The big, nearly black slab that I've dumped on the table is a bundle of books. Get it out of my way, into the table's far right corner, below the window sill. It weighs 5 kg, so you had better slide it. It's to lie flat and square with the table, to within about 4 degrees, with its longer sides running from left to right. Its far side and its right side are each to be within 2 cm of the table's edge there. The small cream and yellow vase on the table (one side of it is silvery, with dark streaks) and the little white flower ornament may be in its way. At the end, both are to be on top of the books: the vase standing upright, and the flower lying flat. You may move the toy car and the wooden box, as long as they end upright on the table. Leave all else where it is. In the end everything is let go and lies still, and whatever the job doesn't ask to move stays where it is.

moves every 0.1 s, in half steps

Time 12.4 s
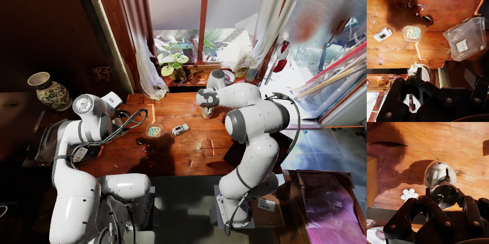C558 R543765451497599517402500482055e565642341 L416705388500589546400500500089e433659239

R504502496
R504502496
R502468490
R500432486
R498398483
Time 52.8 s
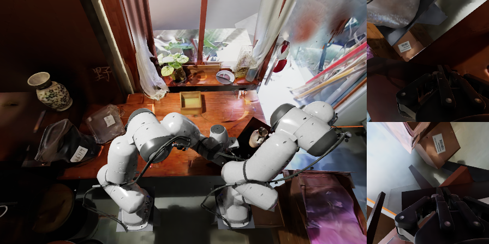C558 R669786369476595478442468425011e605647336 L568786354529595486426532559010e470649331

R507512502 L505510509
R507512502 L503508506
R506510500 L503506503
R504506501
hold
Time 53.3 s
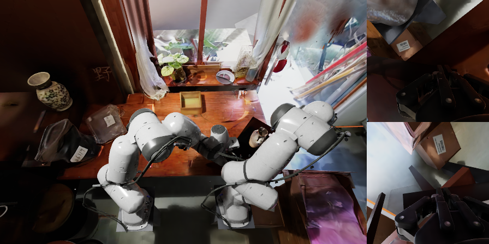C558 R670787370477595477442468425011e606648337 L568788355529595486425531559010e471650331

hold
hold
R499496499
R499498496
R499498496
R499498496
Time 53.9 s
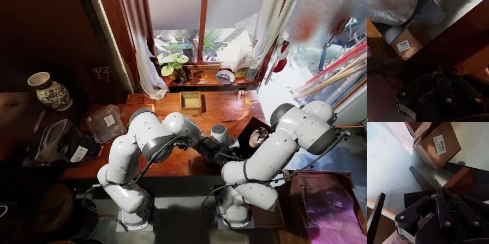C558 R670787370477595477442468425011e606648337 L568787355529595486425531559010e471650331

R497498497
R496498499
R496498499
R493496504491502505500 L501496504
R489496508486502511500 L507496510
R490496510487502510500 L508496511
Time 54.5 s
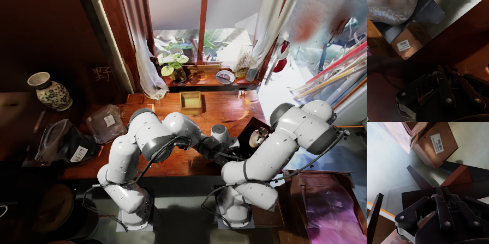C558 R669786370474593475442464427011e606648338 L569787356529595487425531559010e471650331

R497500511491500505500 L507498510
R497504508494500503500 L508500511
R493504510 L508502511
R483502519499500504500 L514498520500500500500
R474500528 L515494527501500499500
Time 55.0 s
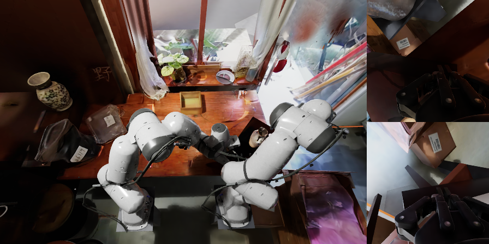C558 R668786371473593473442463428011e606649339 L570786357530595488425531559010e471650332

R462492539501500507500 L523484541504498496500
R452482551503500509500 L531472556506496492500
R449482557503500509500 L530470563506496492500
R448480561503500509500 L527470568506496492500
R448480567503500509500 L525468575506498492500
R445478570503500509500 L524466583506498492500
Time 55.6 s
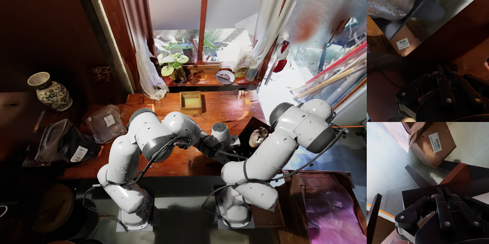C558 R668786372473593473442462428011e606649339 L570786358529595487425531559010e471650332

R445478572503500509500 L522466587507498490500
R443480574503502509500 L521466591507498490500
R441480574503502509500 L519466595509498489500
R439482572501504510500 L519464598510500490500
R438484571501504510500 L519464601512500489500
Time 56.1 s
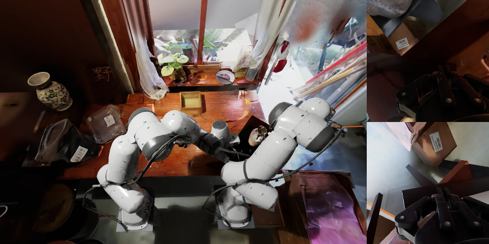C558 R668784375474593473441463428011e606649340 L569785360528595487425531559010e470650332

R435484571501504510500 L518466602512500489500
R435486571503504511500 L518466605510500487500
R435488571504504510500 L518468605510502487500
R435490571504504510500 L518468608510502487500
R432492571504504510500 L519470606510502487500
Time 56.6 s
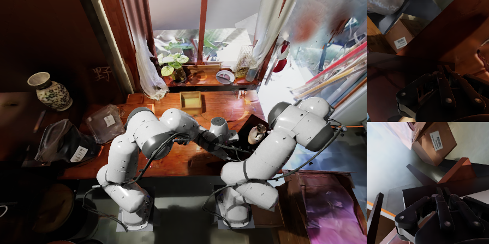C558 R667783377474593473441462429011e606650340 L568784365528595486426530560010e469650333

R432492571503506511500 L521470605510502487500
R432494571503506511500 L523472605510500487500
R431494572503506511500 L522474607510502487500
R431494572503506511500 L525474607510502487500
R429496574504506510500 L525476609510502487500
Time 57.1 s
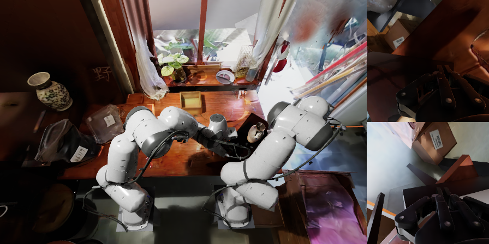C558 R667783380473593473439462430011e605650341 L566784369527595486427530561010e468650335

R429496574505506511500 L523478611510502487500
R500500500500500500500 L500500500500500500500
L500500500
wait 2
R501516499500498503500 L513516485
R504534496500498506500 L526530469499500499500
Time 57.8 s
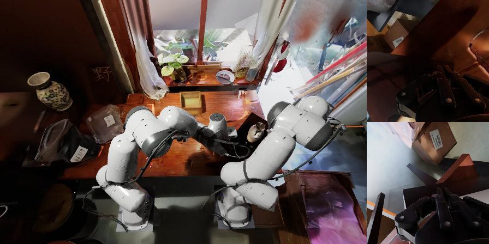C558 R667783380473592473439462430011e606650341 L566784369527595486427530561010e469650335

R500532500 L527528476
R496524507 L526522489
R490512518503498506500 L521508516501498496500
R481504529506498506500 L521496536504496493500
R468494539507498507500 L523482547507496493500
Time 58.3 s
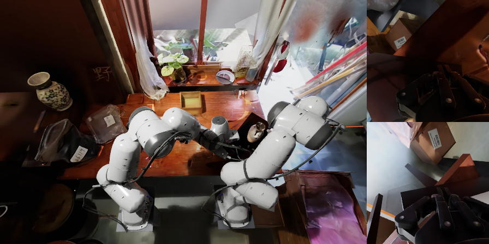C558 R666786379472592472439460431011e606651343 L569786367528595486427531561010e471652335

R457486550508498509500 L530470563510494490500
R454484553508498509500 L528468570510496490500
R452484557508500509500 L525468575510496490500
R451482561508500509500 L525466581510498490500
R451482564508500509500 L524464588510498490500
R448480567508502509500 L522464595512498489500
R445480570507502510500 L521462599510498487500
R443480571507504510500 L519462604510500487500
R442480572507504510500 L518462608510500487500
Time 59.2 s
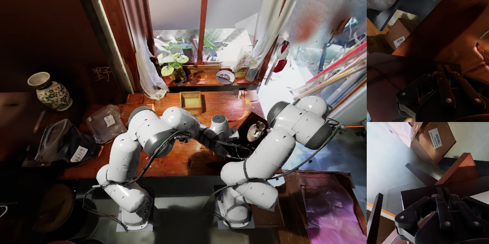C558 R666785380472592472439461431011e606651343 L569785369528595486427530562010e470652336

R442480572507506510500 L519464609510500487500
R441482571507506510500 L521464608510500487500
R439482570507506510500 L521466605512502489500
R439484570505508509500 L521468605510502487500
R438486568505508509500 L521470605510502487500
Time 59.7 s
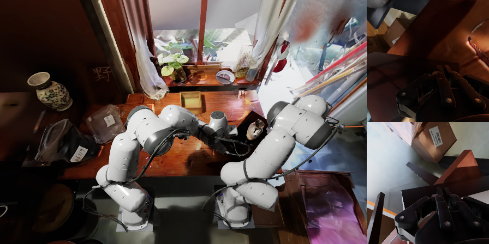C558 R665784382472592473438461432011e606651343 L567784373527595485429530563010e469652337

R436486569505508509500 L522472607510502487500
R435488571507508510500 L523474605510502487500
R435488571505508511500 L526474605512502489500
R500500500500500500500 L500500500500500500500
hold
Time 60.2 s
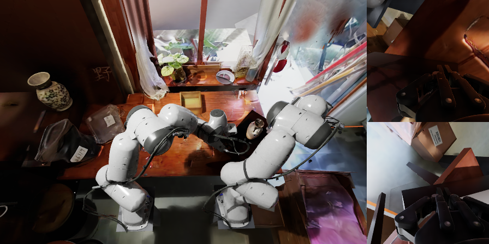C558 R665784383472592473437461433011e606651343 L566784375527595485429530564010e469652338

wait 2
R503512497 L504514490
R504526496503498503500 L510530482499500499500
R500524500 L513526488
R496520504 L513522496
R484512515504498504500 L514506514501500496500
